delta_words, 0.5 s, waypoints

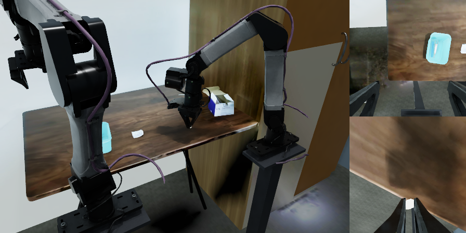R 56 483 817, -6 100 3, 47 0 88, 10. L -356 241 641, -21 90 39, 88 0 48, 89. Camera 549, 0 48 88, 100 0 0

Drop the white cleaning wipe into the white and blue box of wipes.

R right 95 up 58 away 155 ccw 16 tipleft 3 close 5 L right 0 open 1
